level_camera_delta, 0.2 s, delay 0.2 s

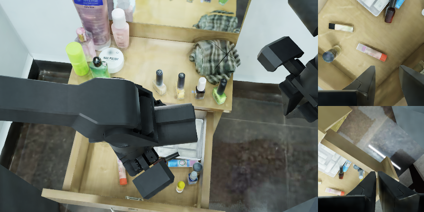R 218 514 233, -11 99 -5, 53 2 -85, 2. L -49 622 201, 1 99 14, 56 11 -82, 22. Camera 684, 0 90 43, 100 0 0

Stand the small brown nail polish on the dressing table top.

R500500500500500500501 L578595530501521502501
